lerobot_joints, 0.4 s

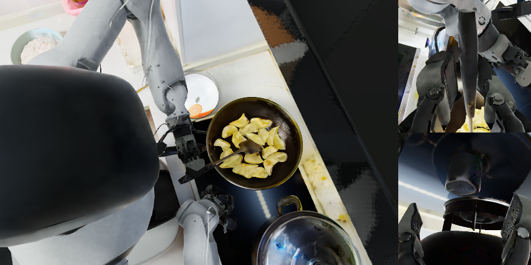R joints -42 -40 9 -131 124 -44 -74, 294 -113 67, 39 11 -91, -57 81 -15, 94. L joints 160 50 -119 -121 86 39 24, 232 -13 232, -4 -99 -12, -42 12 -90, 17. Camera 217 -107 1026, 9 26 -96, 95 -32 0
{"right_j1.pos": -42.0, "right_j2.pos": -39.8, "right_j3.pos": 9.5, "right_j4.pos": -131.0, "right_j5.pos": 124.3, "right_j6.pos": -44.3, "right_j7.pos": -74.4, "right_grip.pos": 78, "left_j1.pos": 160.5, "left_j2.pos": 49.7, "left_j3.pos": -119.3, "left_j4.pos": -121.3, "left_j5.pos": 86.1, "left_j6.pos": 38.6, "left_j7.pos": 23.6, "left_grip.pos": 14}

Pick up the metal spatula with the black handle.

{"right_j1.pos": -42.0, "right_j2.pos": -39.8, "right_j3.pos": 9.5, "right_j4.pos": -131.0, "right_j5.pos": 124.3, "right_j6.pos": -44.3, "right_j7.pos": -74.4, "right_grip.pos": 78, "left_j1.pos": 157.0, "left_j2.pos": 54.7, "left_j3.pos": -118.7, "left_j4.pos": -124.0, "left_j5.pos": 88.9, "left_j6.pos": 33.2, "left_j7.pos": 12.9, "left_grip.pos": 0}
